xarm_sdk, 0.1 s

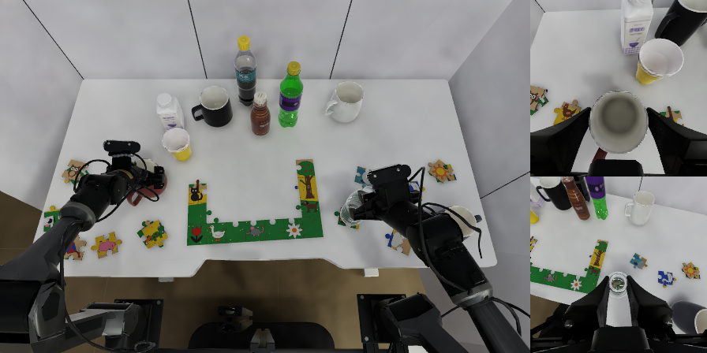R 244 -242 181, 61 15 -78, 26 -96 2, 26. L 344 296 79, 53 -1 -85, -4 -100 -1, 86. Camera 0 -8 850, 39 -1 -92, -1 -100 0
right.set_servo_cartesian([244.4, -241.8, 180.5, 178.7, -39.0, 16.0])
right.set_gripper_position(220)
left.set_servo_cartesian([344.1, 296.5, 78.7, -179.5, -31.7, -2.5])
left.set_gripper_position(734)

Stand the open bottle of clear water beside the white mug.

right.set_servo_cartesian([283.9, -234.9, 196.4, 179.0, -41.6, 15.3])
right.set_gripper_position(195)
left.set_servo_cartesian([364.1, 304.8, 108.1, -179.9, -35.5, -0.7])
left.set_gripper_position(640)
